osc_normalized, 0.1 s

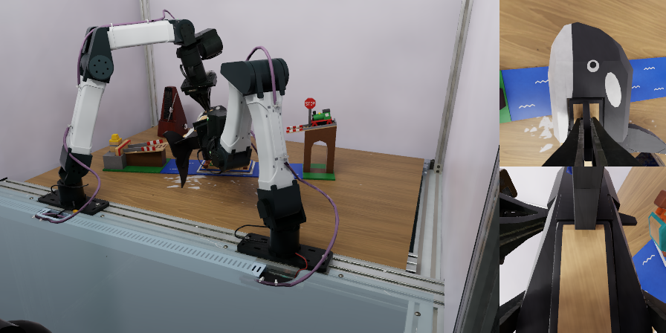R 292 54 147, 73 68 -1, 15 -18 -97, 63. L 374 92 207, 32 -11 -94, 25 -95 19, 5. Camera -722 -550 503, 85 38 -37, 41 -91 0

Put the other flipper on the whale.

[-0.004, 0.004, 0.002, 0.027, -0.031, 0.010, -0.14, 0.008, 0.003, 0.048, -0.006, -0.087, 0.023, 1.00]
